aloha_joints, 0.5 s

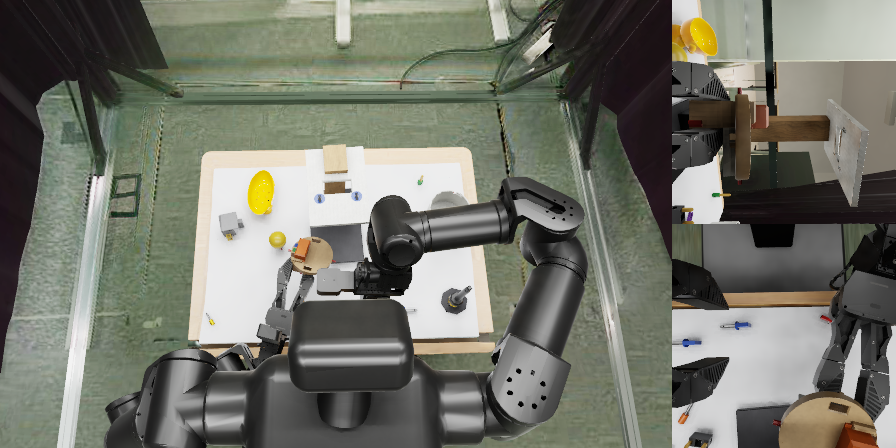R joints -81 -34 95 -127 -108 77 -28, 225 -62 160, -7 9 -99, 100 -1 -7, 56. L joints 10 37 -55 -87 3 -44 45, 329 88 145, 96 -27 7, -27 -96 -1, 28. Camera 3 16 1334, 34 -1 -94, -2 -100 1
[0.177, 0.642, -0.956, -1.512, 0.058, -0.771, 0.777, 0.26, -1.409, -0.596, 1.664, -2.215, -1.889, 1.342, -0.495, 0.52]

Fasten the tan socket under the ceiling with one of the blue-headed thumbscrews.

[0.177, 0.643, -0.955, -1.512, 0.058, -0.771, 0.777, 0.13, -1.315, -0.594, 1.827, -2.265, -1.664, 1.199, -0.531, 0.52]
